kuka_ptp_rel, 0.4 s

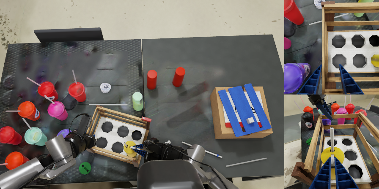R joints -6 -35 34 -127 125 -45 58, 273 61 170, 28 85 -45, 95 -32 -2, 8. L joints -22 95 -39 -136 -128 -45 -138, 340 275 176, 47 -16 -87, -31 -95 0, 36. Camera 67 30 1308, 38 -1 -92, -3 -100 -1

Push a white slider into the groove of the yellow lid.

R: PTP_REL {A1 -0.42, A2 0.65, A3 0.14, A4 0.26, A5 0.33, A6 -0.16, A7 0.24}
R: GRIP(0.0)
L: GRIP(35.6)
